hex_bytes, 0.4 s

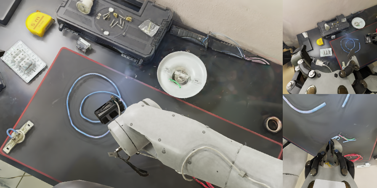R -5 907 123, -1 100 0, 78 1 63, 3. L -331 667 334, 61 57 55, 66 1 -75, 121. Camera 955, 0 96 28, 100 0 0

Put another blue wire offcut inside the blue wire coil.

8157F67F7801809803FFF800800800800800800000
